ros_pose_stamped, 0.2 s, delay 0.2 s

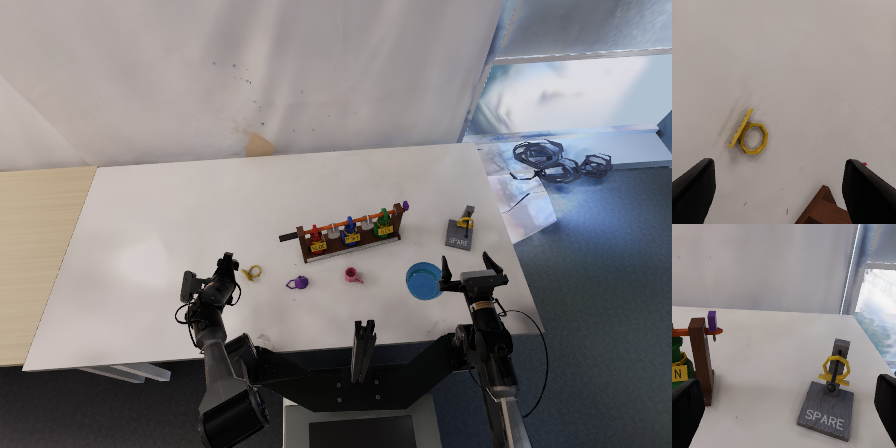R 185 -298 203, 99 -1 -16, 0 -100 9, 99. L 212 330 146, 68 3 -74, 71 -29 64, 72. Camera -183 39 1031, 52 -1 -86, -6 -100 -3
right_pose: {position: {x: 0.1847, y: -0.2977, z: 0.2027}, orientation: {x: 0.761, y: 0.029, z: 0.647, w: 0.032}}
right_gripper: {position: 0.0986}
left_pose: {position: {x: 0.2120, y: 0.3297, z: 0.1463}, orientation: {x: 0.746, y: 0.558, z: 0.299, w: 0.205}}
left_gripper: {position: 0.0717}

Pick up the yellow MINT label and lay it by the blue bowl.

left_pose: {position: {x: 0.2235, y: 0.3318, z: 0.1216}, orientation: {x: 0.683, y: 0.665, z: 0.178, w: 0.244}}
left_gripper: {position: 0.0715}
